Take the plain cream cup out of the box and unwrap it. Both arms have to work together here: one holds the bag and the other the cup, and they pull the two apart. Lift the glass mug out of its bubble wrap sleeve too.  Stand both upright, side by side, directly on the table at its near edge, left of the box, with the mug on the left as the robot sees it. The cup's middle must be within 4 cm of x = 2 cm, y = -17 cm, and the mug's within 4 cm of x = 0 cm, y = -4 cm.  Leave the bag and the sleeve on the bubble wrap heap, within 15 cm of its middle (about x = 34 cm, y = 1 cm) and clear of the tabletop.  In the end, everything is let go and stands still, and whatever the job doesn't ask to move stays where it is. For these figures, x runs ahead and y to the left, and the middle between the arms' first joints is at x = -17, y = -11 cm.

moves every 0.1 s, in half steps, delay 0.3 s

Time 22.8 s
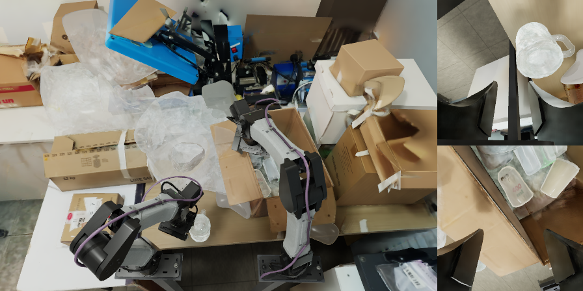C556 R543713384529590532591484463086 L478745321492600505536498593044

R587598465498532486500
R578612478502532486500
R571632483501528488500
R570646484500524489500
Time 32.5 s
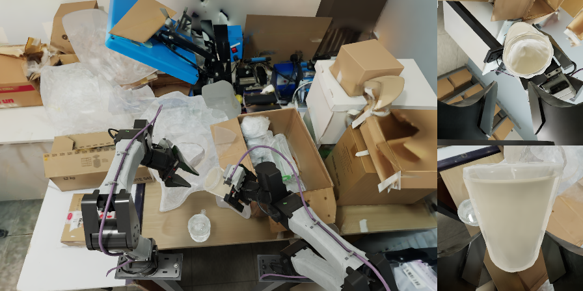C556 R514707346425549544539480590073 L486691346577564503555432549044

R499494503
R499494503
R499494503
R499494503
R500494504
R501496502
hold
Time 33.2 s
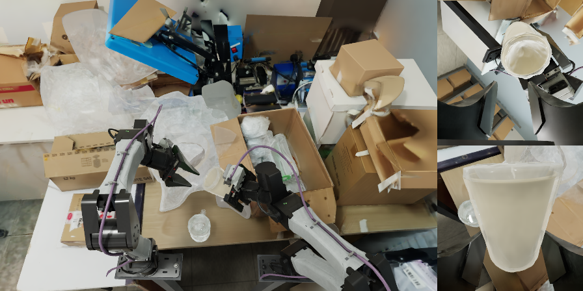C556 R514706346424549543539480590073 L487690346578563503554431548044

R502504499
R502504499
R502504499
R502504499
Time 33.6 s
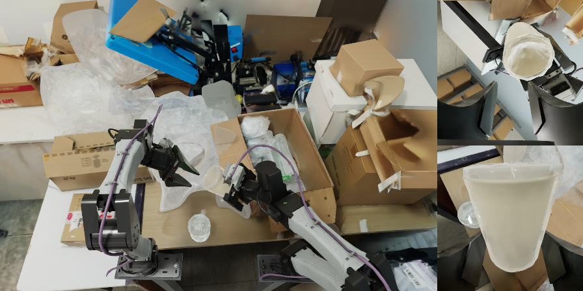C556 R513705346424548544539479590073 L487690346578563503554431548044

R502504499
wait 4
L508510499
L519520498
L537538494
L550546495
L555546500
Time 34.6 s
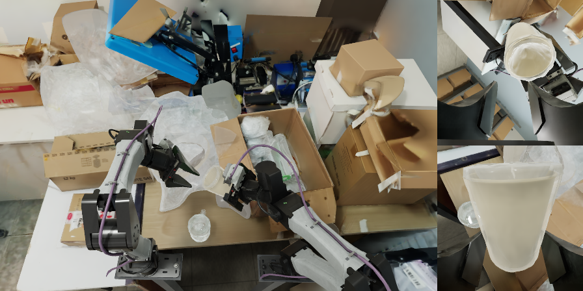C556 R513705346424548544539479590073 L487691346578563503554431548044

L553538507507494501500
L540522517509492500500
L530512519511492500500
L516500521511492500500
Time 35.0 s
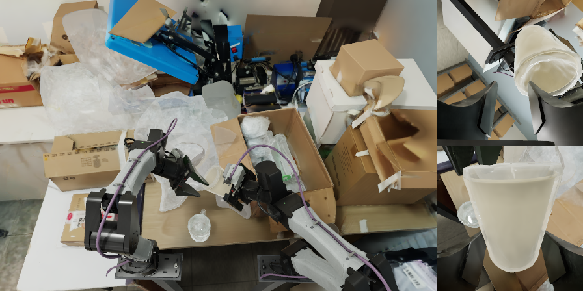C556 R514705346424548544539479590073 L495701342577564497556434549044

L508494518508494499500
L504490514506494499500
L502490510504496500500
L501490508504496500500
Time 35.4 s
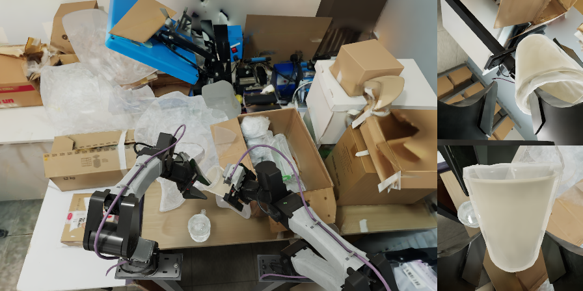C556 R514705346424548544539479590073 L499704342577564499556433549044

L502490505
L502490505
L502494504
hold
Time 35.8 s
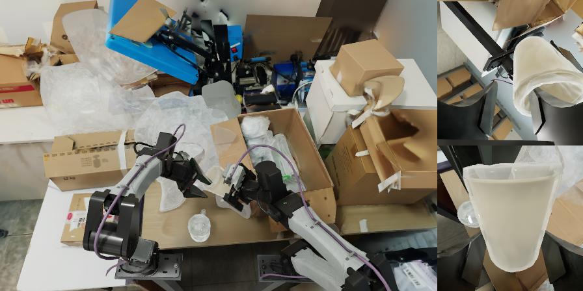C556 R514705346424548544539479590073 L499704343577564501555433550044

hold
L501500502500500500460
L500500500500500500460
L500500500500500500474
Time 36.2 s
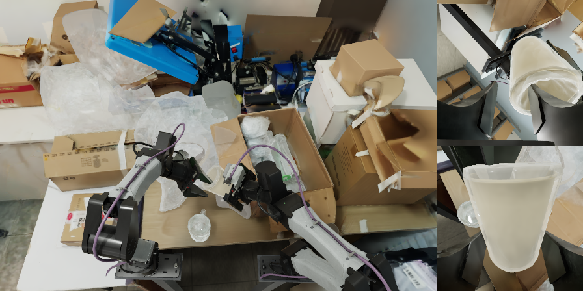C556 R514705346424548544539479590073 L499703344577564502555432549044

L500500500500502500495
hold
hold
R503502501 L494494501
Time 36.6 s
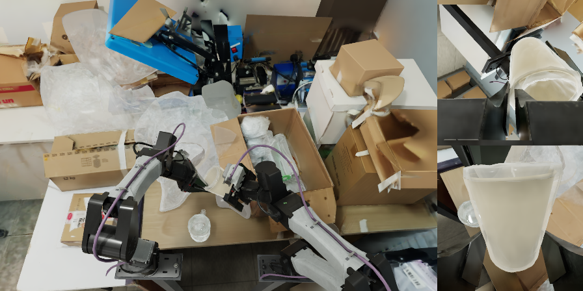C556 R514705346424549544539480590073 L500703344577564503555432549005

R506504499 L487488501
R514512498 L472474506
R523520497 L459462507
R532528492 L445450509
R535536484 L439446505
R531536482501494502490 L442450497492504497496
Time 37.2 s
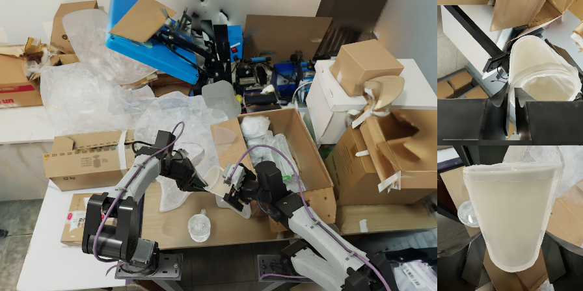C556 R514705346425549544539480590073 L498701344577564503555432548005

R527534481501492502490 L446454491489506496496
R520528482501492502490 L460464485489506494496
R512522484503490501490 L473472484488506492496
R506514484503490501490 L486484484488504492496
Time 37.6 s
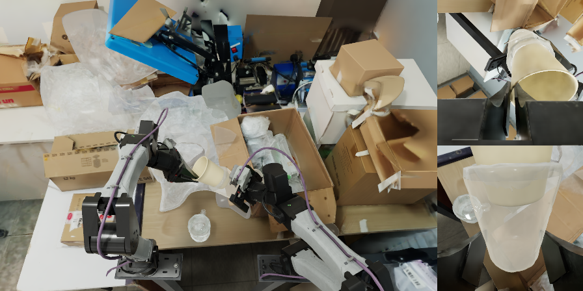C556 R520709346426549546542480589073 L488693349575566507556431546005

R502514486501492502490 L494488487488504492496
R502514486501494502490 L499490492490502491496
R502514486 L500490496492500493496
R502514486 L499492498492500493496
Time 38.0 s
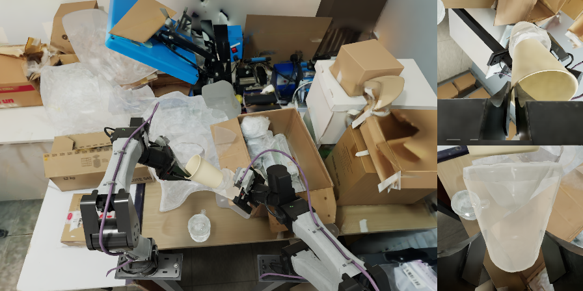C556 R522711346425549545541479589073 L484690348575566505557432546005

R503512488 L499492498492500493496
R500508491 L500492500492500493496
R500502496 L502494499496500495496
L501496497
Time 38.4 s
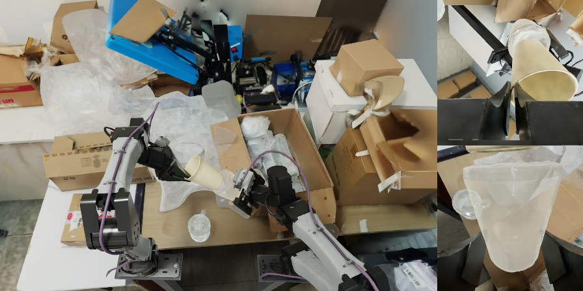C556 R522712345425549544540480590073 L484690347575566503557432546005

hold
hold
hold
hold
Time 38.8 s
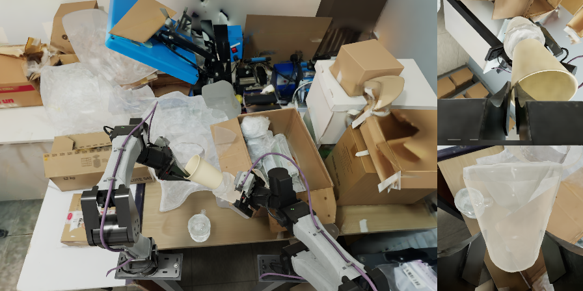C556 R522713344424548543538480590073 L484689347577564502555432548005

R507496515499500498490 L504512494501496506496
R512494527500500496490 L509522485499492513496
R521484563499500487490 L521554464499482531496
R525468594499500483490 L528582446498472549496
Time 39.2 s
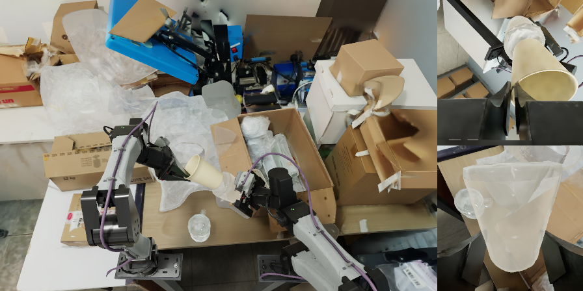C556 R522712344424548543538479590073 L484689347577564501555432548005

R509460623499498478490 L536606434499462566496
R494470630498498477490 L534622443501452576496
R468480628498496475490 L531632456504442582496
R452488633497500473490 L528636470506432583496
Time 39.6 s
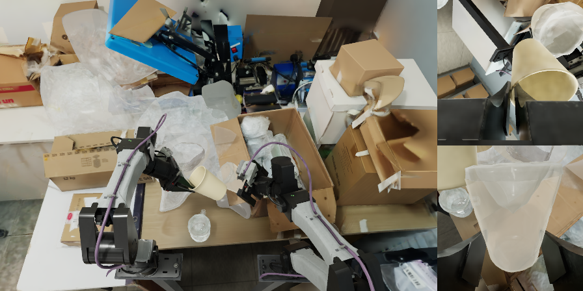C556 R526710355427552546540477589073 L488696337569573502562441552005

R438500631495502469490 L531636495513428578496
R429506626492504468490 L535634515520428570496
R424520619492506467490 L544640540524432559496
R422532614491508465490 L554642552528440549496
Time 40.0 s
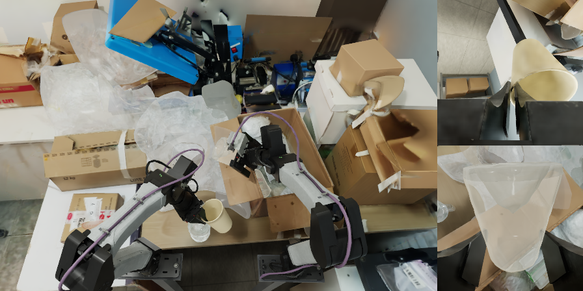C556 R520705378431557545536472589073 L496715319534594500575472560005

R417546607489510461490 L556634561530450533496
R414554602488510459490 L562624564530462519496
R420560595488510459490 L561606567532474503496
R427566587487510460490 L556598562531482497496
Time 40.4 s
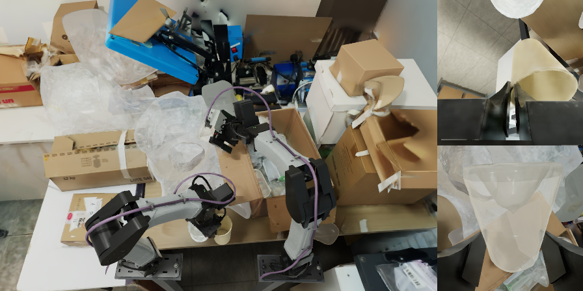C556 R505705401438564546532467589073 L502738315498600502566500575005

R452580563486510463490 L543580553528488494496
R470594542483510466490 L536568545525492493496
R497614508480508470490 L529548540525496493496
R507620497482506475490 L522536534524496494496
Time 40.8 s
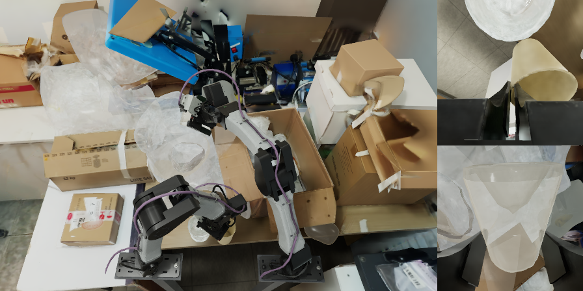C556 R488708421446569548529462588073 L507756319488599504557503582005

R513618485484504479490 L514524531521498497496
R507612492488502483490 L507520525520498500496
R503600497492502486490 L501514522519498503496
R501590502495502489490 L499510522519498503496
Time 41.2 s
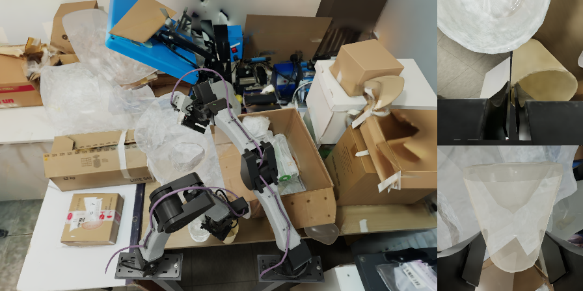C556 R485718427453575546528463588073 L511764321491599507556499583005

R502572499495502489490 L498508521517498503496
R502556499496502491490 L496508520517498503496
R504548498496504491490 L496508520517498503496
R503548497496504491490 L494506516515498504496
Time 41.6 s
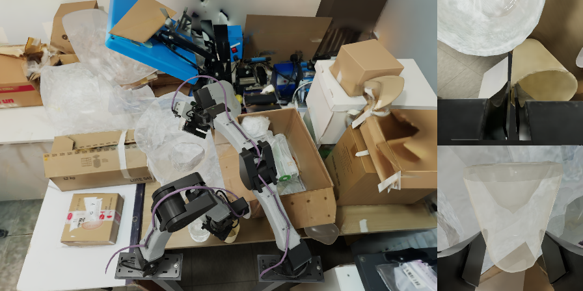C556 R486726427455578544527465590073 L512765322493599508556498583005

R502548495496504491490 L491506510511498504496
R504548494495504489490 L487506506506498504496
R503546492494502492490 L487504501
R501536493495502494490 L491504500
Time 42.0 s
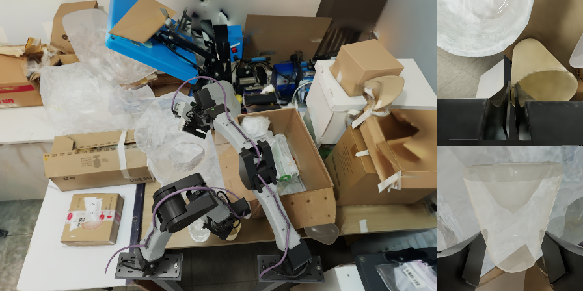C556 R485727427455577545527464589073 L513765324493599513556493583005

R497516493
R495500494
R496496495
R498498496
